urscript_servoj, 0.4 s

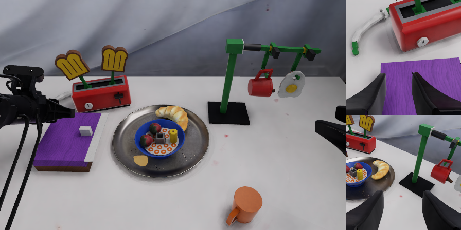R joints -25 53 -24 81 57 -111, 265 -249 247, 82 47 -32, 53 -84 10, 41. L joints -2 102 -53 20 -2 -13, 457 299 111, 74 0 -67, -8 -99 -9, 27. Camera 17 -5 497, 73 0 -68, -1 -100 -1
servoj([-0.4352, 0.9241, -0.4237, 1.4123, 0.9987, -1.9316]) # right
rq_move(149) # right
servoj([-0.0432, 1.7782, -0.9229, 0.3535, -0.0306, -0.2290]) # left
rq_move(186) # left

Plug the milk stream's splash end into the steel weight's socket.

rq_move(147) # right
servoj([0.1296, 2.1563, -1.5961, -0.1364, 0.5086, 0.1647]) # left
rq_move(185) # left
